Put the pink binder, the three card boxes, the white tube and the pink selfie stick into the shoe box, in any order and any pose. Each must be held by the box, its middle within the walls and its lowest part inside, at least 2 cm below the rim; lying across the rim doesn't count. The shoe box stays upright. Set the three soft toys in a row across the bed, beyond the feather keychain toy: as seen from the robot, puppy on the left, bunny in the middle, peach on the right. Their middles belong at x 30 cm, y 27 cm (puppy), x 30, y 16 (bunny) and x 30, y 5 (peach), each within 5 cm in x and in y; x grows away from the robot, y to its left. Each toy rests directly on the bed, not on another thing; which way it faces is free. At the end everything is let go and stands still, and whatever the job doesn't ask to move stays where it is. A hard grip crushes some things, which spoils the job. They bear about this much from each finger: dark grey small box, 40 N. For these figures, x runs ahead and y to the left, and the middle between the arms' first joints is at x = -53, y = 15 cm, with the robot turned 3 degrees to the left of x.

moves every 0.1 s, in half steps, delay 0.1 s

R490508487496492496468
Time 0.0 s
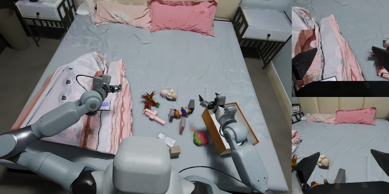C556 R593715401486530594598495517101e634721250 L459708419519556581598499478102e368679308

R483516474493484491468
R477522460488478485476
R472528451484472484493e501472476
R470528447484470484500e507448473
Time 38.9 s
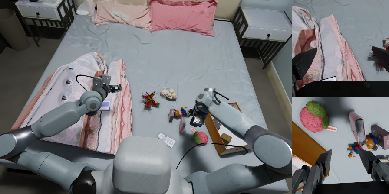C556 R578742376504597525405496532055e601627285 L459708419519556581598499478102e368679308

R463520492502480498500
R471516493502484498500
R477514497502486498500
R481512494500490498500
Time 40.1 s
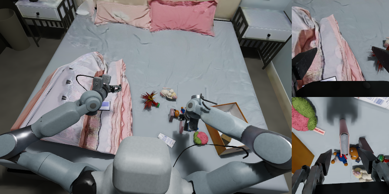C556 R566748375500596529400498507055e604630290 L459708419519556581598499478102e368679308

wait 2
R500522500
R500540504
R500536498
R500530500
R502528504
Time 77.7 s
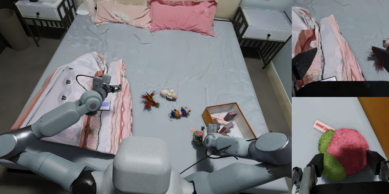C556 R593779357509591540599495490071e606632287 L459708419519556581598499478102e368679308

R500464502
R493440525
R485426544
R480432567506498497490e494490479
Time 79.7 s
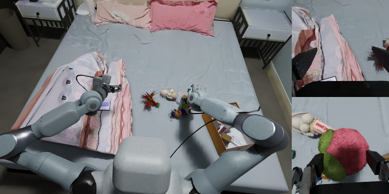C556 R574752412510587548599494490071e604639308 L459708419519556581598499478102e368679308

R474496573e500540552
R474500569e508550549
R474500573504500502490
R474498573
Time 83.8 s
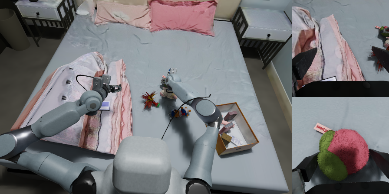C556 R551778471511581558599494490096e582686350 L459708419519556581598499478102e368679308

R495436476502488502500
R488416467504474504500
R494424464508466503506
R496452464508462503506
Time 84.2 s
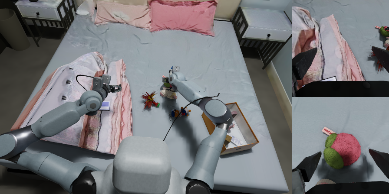C556 R552765467504579561600495501097e590679345 L459708419519556581598499478102e368679308

R497478454504460504500
R501482454506460503500
R502486451507460505500
R504492447507460505500e543478457
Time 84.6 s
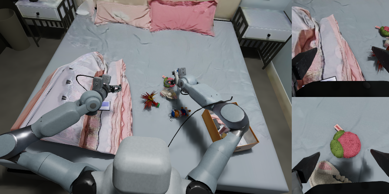C556 R552759459483575564595496530101e603673336 L459708419519556581598499478102e368679308

R506494449506462503500e536480460
R508498449508462501500
R508500449508462503500
R506502451507464505500
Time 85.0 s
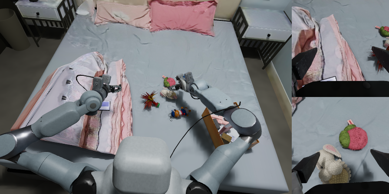C556 R554758449464571560583495555101e611671328 L459708419519556581598499478102e368679308

R505500469504478504500
R508500479502484502500
R503498475504480502500
R510498479504482502500
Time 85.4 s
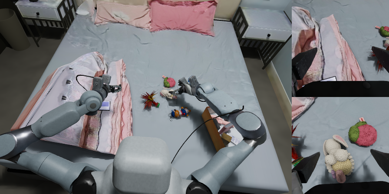C556 R554759442451568555571495570101e614672324 L459708419519556581598499478102e368679308

R508500483502486502500
R505500491502492502500
R507502491502494500500
R504502485502490500500
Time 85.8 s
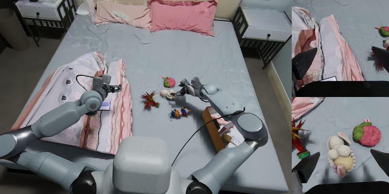C556 R555758439446566551565494576101e616673323 L459708419519556581598499478102e368679308

R504500485502488502500
R507498489502490502500
R507502493
R504502498
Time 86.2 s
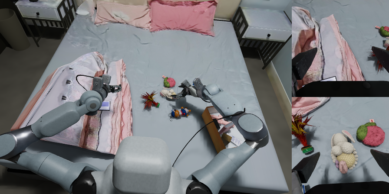C556 R556758436442565548559493580101e616673323 L459708419519556581598499478102e368679308

hold
hold
R496512502500490500500
R491520507500480500500
R482538518500482500500
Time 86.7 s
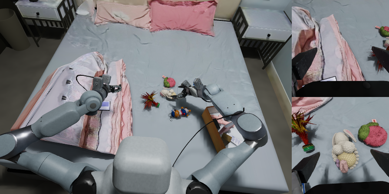C556 R555760436439565545554494584101e615675324 L459708419519556581598499478102e368679308

R479542525502488500500
R482538516500492500500
R485530514
R485522514
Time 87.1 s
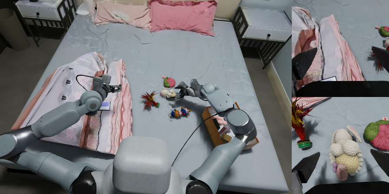C556 R552767438435565539547494588101e610680332 L459708419519556581598499478102e368679308

R483522510
R487516510
R489512509
R489510507
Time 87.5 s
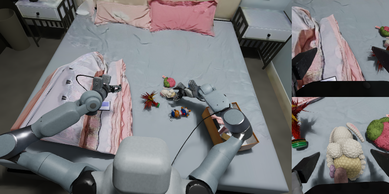C556 R549772440435566539547494588101e608683334 L459708419519556581598499478102e368679308

R491506507
R491506507
R491506507
R491508505
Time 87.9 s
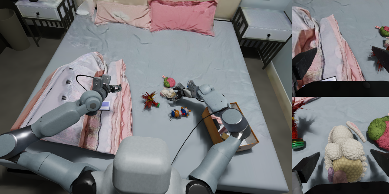C556 R548774441435566539547494588101e607684336 L459708419519556581598499478102e368679308

R494502505500500500460
R494496505502500500460
R496494504502500500460
R496496502500500500460
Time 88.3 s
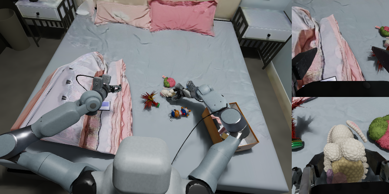C556 R548776441436566539547493588067e606685336 L459708419519556581598499478102e368679308

R498496502500500500460
R496496502500500500460
R496496502500500500460
R498496502500500502462
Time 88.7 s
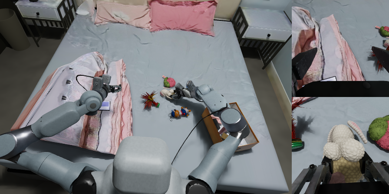C556 R547775441436566539547493588040e606685336 L459708419519556581598499478102e368679308

R500498500500500502462
R500500500500500500462
hold
hold
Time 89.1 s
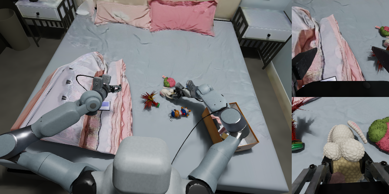C556 R547775442435565539547493588040e606684336 L459708419519556581598499478102e368679308

R500484500
R500466500
R488444521502508500490
R478438539502514500490
R462452553500518502490
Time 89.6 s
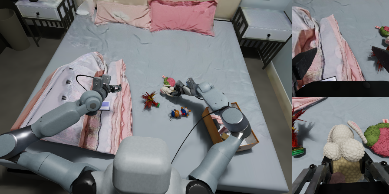C556 R547768444438566542551493586040e606681336 L459708419519556581598499478102e368679308

R459472561500520502490
R461488561500520500490
R463494563500522500490
R461496565502522500490
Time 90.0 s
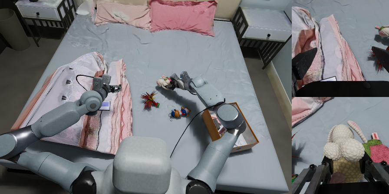C556 R539763456444565551563494578040e600680340 L459708419519556581598499478102e368679308

R463498563502522500490
R463498561500522500490
R463498563500522500490
R463504565500522500490
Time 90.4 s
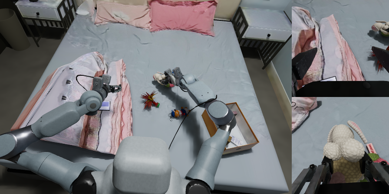C556 R531763468453565559575493566039e591683345 L459708419519556581598499478102e368679308

R469510560500520500490
R480508539500512500490
R493518523502508500490
R498528518502508500490
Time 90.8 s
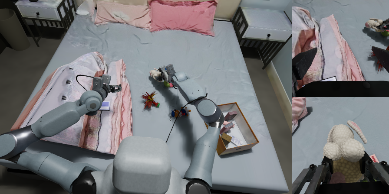C556 R525765477460565564581493558039e582687350 L459708419519556581598499478102e368679308

R491536513
R491526511
R497514510500502500490
R501512506
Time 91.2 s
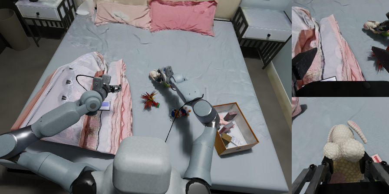C556 R524770480462565565583493555039e579692352 L459708419519556581598499478102e368679308

R498514502e504520500
R500516502e506522499
R500514502
R504512504
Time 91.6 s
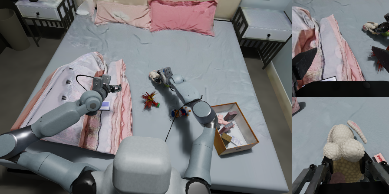C556 R523774480462566565583493555039e579695352 L459708419519556581598499478102e368679308

R502508502
R498504500
hold
hold
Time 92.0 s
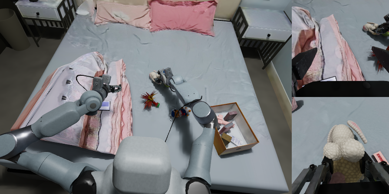C556 R524775480462566565583493555039e578696352 L459708419519556581598499478102e368679308

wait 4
R500500500500502500540 L516508496500504500478
R502500500500502500540 L532516494500510500478
R500500498500500502540 L553528490498516502484
R502498500500500500534 L563534487496518502500
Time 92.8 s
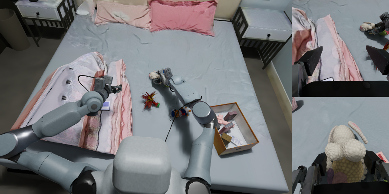C556 R523775480462565566583493555069e578696352 L464709419523556580596499474082e368679309

R504498500500500500520 L569536484496520502500
R502498500500500500511 L567536486498520500500
L567538486498520500500
L565538485498518502500e519478524
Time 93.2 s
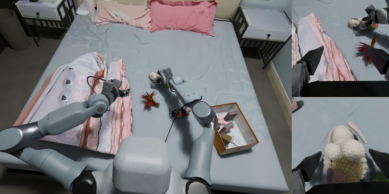C556 R524775480462565566583493555096e579696352 L477716416533557576592499461080e371677314

R502498498 L565538485498518502500e521474526
L565536485498520502500
L563536487496520502500
R504490496 L563536487496518500500
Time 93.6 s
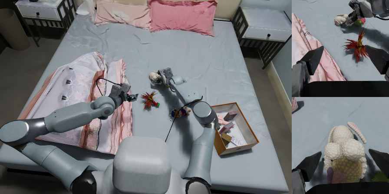C556 R524774480462565566583493555096e579695352 L491723412542558570586500448080e375674320

R505482491 L563534489498518500500
R507476489 L563536487498518502500
R512472483 L563536489498518502500
R519468476e544480481 L565536488498520500500
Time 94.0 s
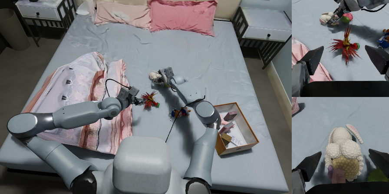C556 R525771478462565566583493555096e583692351 L504729409551559563578500437080e380673327

R523464475e546478479 L563536489498518500500
R531464470 L561536489496518502500e539488538
R540464465 L565536486496520502500e541490540
R554466466 L561534491498518502500
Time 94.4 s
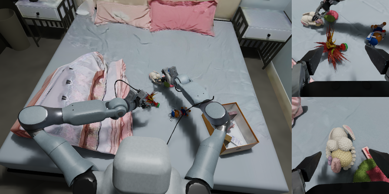C556 R532764473462565566584493554096e592687346 L518736405559560554568499427080e387672335

R556472463 L561536491498518500500
R554474464 L563536489498518500500
R556476463 L561536491498518502500
R556476463 L553530492498516502500
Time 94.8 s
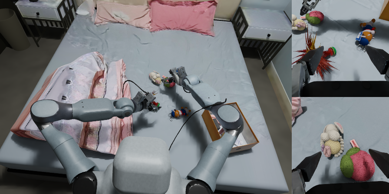C556 R542758468462565566584493554096e601683340 L529742403564561546559499419080e394672342

R556474463 L544524495498512500500
R556474465 L540522495500510500500
R556474465 L543524493500512500500
R558476465 L543524493498514500500
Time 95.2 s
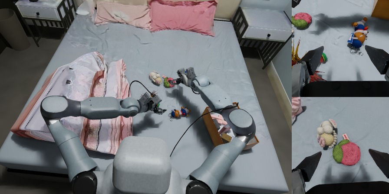C556 R554753461462565566584493554096e610679332 L539747400568562539551499414080e402673347

R556476465 L542524495498512500500
R556474465e527476459 L540522495498510502500
R558474465e525476459 L543524493498512502500
R559474467 L542522495500512500500
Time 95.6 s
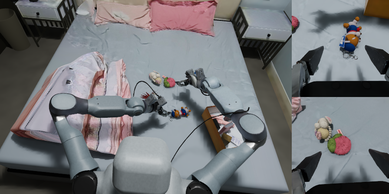C556 R567747454462565566584493555096e617675322 L549752397571563531541498409080e409675352

R561474467 L538522496500512500500
R558474465 L536520494498510500500
R559474467 L536520496498510502500
R559476467 L522512499
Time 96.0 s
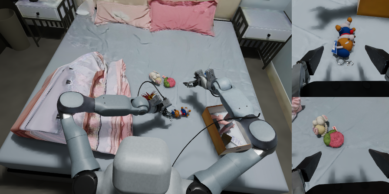C556 R580741448462565566583493555096e623672314 L556756395574563525534498406080e416676356

R559474467 L506504503
R557474469
R549478474e511484471
R538484480e504484479
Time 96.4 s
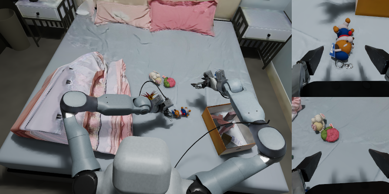C556 R591736441462565566583493555096e627671306 L558757396574564523532498405080e418677357

R532486484
R528490485
R527492487
R521494490
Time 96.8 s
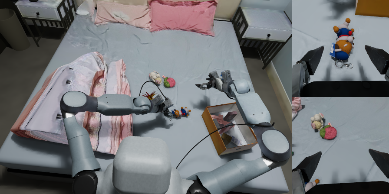C556 R596734439462565566583493555096e628670303 L558757396574564523532498405080e418677357

R517494492
R515494492
R515496492e497488494
R511498495e496486498
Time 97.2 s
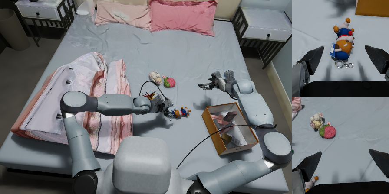C556 R599732437462565566583493555096e628669301 L558757396574564523532498405080e418677357

R509498495
R507496495
R506498497
R506500499
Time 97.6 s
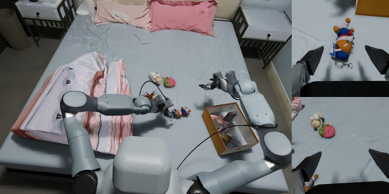C556 R601731436462565566583493555096e628668301 L558757396574564523532498405080e418677357

hold
hold
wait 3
L514518500500502500500
L527534503500506500500
